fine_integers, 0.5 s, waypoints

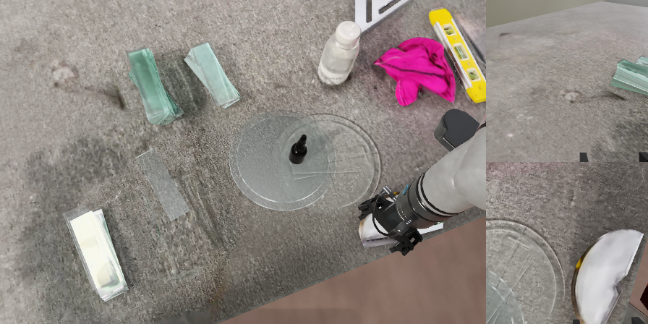R 278 -232 59, 0 0 -100, -77 -64 0, 61. L 335 413 133, 75 -31 -58, -39 -92 -1, 62. Camera 148 -2 705, 36 -1 -93, 0 -100 1
27848,-23201,5911,-28446,13298,41,6103,33517,41320,13276,26007,-5336,13383,6200

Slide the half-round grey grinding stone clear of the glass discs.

26340,-26573,5914,-31262,3267,-80,6192,33517,41320,13276,26007,-5336,13383,6200
